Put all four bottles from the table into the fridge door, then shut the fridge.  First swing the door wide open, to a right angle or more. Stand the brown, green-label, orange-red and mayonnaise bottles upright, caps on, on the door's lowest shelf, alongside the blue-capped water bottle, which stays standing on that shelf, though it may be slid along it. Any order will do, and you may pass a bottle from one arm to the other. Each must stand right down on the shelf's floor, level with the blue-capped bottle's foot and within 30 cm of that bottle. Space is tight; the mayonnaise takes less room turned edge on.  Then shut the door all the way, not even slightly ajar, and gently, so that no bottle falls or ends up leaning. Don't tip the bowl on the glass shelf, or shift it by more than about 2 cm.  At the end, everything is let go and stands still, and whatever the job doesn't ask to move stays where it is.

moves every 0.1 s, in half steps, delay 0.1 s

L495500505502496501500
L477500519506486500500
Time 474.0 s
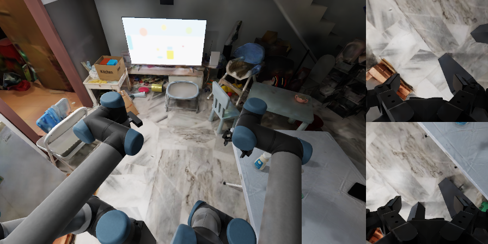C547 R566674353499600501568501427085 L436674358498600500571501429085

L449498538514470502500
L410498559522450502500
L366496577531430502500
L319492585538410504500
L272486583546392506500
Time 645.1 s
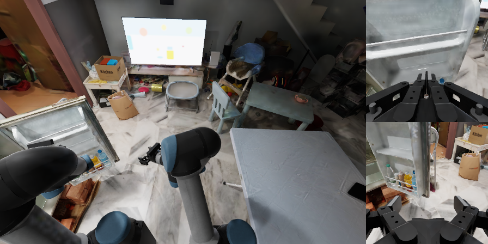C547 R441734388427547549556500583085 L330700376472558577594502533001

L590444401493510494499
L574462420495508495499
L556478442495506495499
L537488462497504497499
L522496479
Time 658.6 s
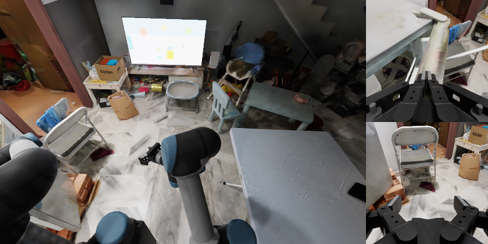C547 R441734388427547549556500583085 L273671355446566552569500572001

L455508476
L460506477
L459506481
L457508483
L455508484
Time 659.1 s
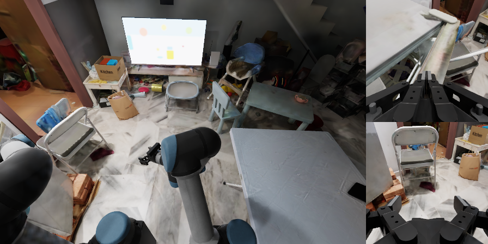C547 R441734388427547549556500583085 L267671352446566552569500572001

L453508484
L452508486
L452508486
L452508486
L457508489
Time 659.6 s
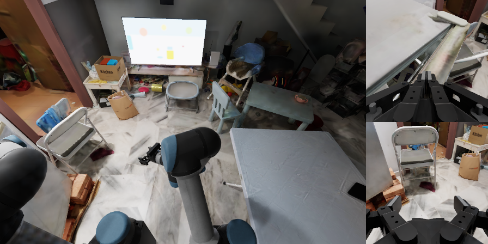C547 R441734388427547549556500583085 L260671349446566552569500572001

L461508490
L467508491
L470506494
L474506495
L480506497
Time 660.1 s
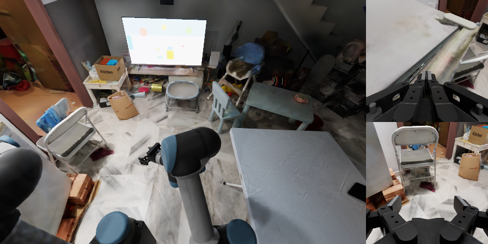C547 R441734388427547549556500583085 L254671348446566552569500572001

L483506495
L488494497498500499540
L492482498498500499540
L494470498498500499540
L496460499500500500540
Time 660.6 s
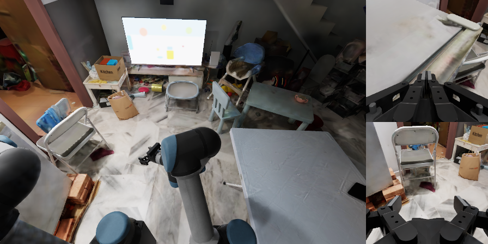C547 R441734388427547549556500583085 L252671348446567551569500572006

L496450499500500500540
L499444498500500500540
L499448498500500500540
L499458498500500500540
L499468498501500502537
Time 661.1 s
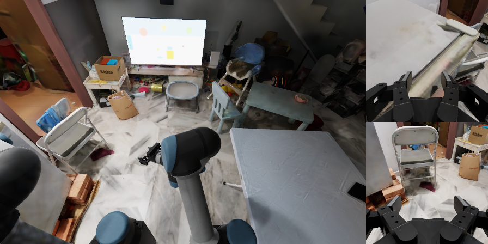C547 R441734388427547549556500583085 L251666348447567551569500572055

L499478498501500502524
L501482498501500502509
L501484496
L501486496
L501486498
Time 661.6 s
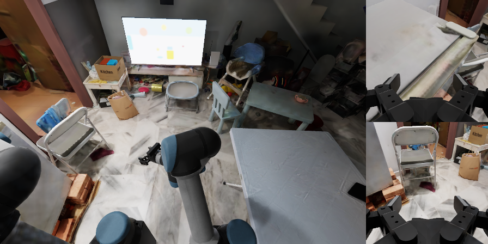C547 R441734388427547549556500583085 L251664348447567551569500572085

L499490498
L499494498
hold
hold
hold
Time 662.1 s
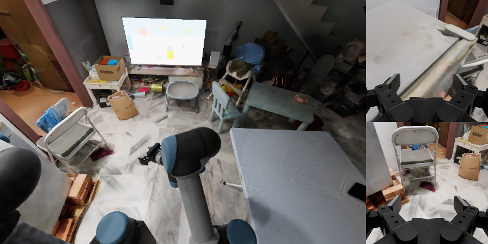C547 R441734388427547549556500583085 L251662348446567552569500572085

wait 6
L514498502499498498500
L551486503497488495500
L605472500496474493500
L666458489494458490500
L717452467494446490500
L749454439495436495500
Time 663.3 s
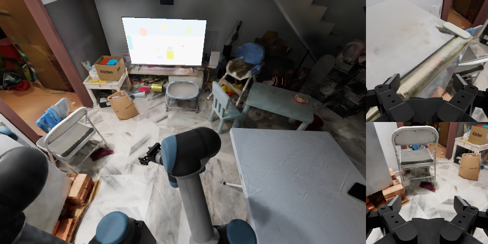C547 R441734388427547549556500583085 L262659347443569545562499578085

L701468441497448497500
L701478420499448504500
L686490406502450509500
L668500401503454511500
L636504413504462509500
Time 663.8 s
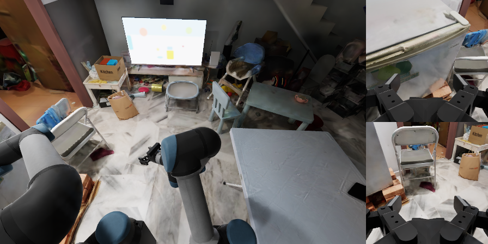C547 R441734388427547549556500583085 L293654338434570527537500593085

L591506437502474507500
L554506460503484505500
L528506478501492502500
L515504489
L507504496
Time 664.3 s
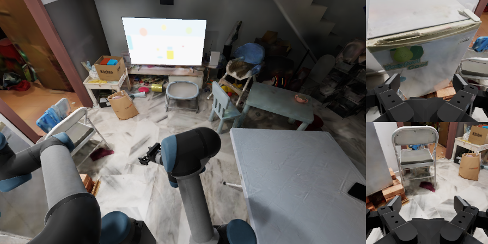C547 R441734388427547549556500583085 L307654329428567518524500597085

L505504497
L504504499
L502502501
hold
hold
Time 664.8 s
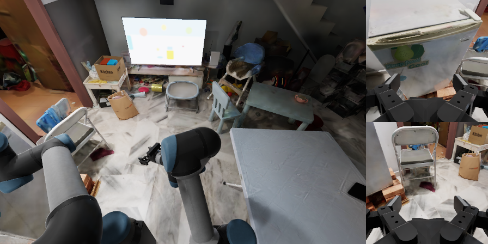C547 R441734388427547549556500583085 L307655328428567518524500597085

hold
hold
hold
hold
hold
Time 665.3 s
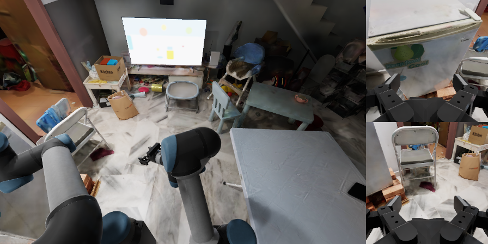C547 R441734388427547549556500583085 L308655328428567518524500597085

hold
hold
hold
hold
hold
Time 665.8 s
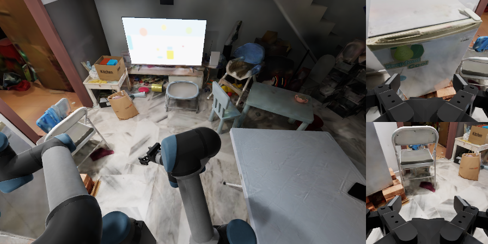C547 R441734388427547549556500583085 L307655329428567518524500597085

done
